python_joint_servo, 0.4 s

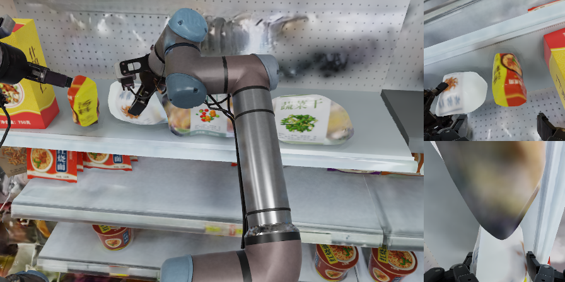R joints 115 -73 38 -82 -63 -70, 474 198 394, 18 60 -78, -95 -11 -30, 67. L joints 43 -125 72 -81 -57 -24, 356 332 501, 81 -6 -59, 12 99 7, 87. Camera -250 -248 877, 76 25 -59, 31 -95 0
right.servo_j([2.012, -1.279, 0.668, -1.440, -1.098, -1.213])
right.gripper.move(0.067)
left.servo_j([0.751, -2.177, 1.249, -1.421, -0.988, -0.413])
left.gripper.move(0.087)

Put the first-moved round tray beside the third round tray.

right.servo_j([2.014, -1.280, 0.669, -1.437, -1.098, -1.219])
right.gripper.move(0.033)
left.gripper.move(0.088)
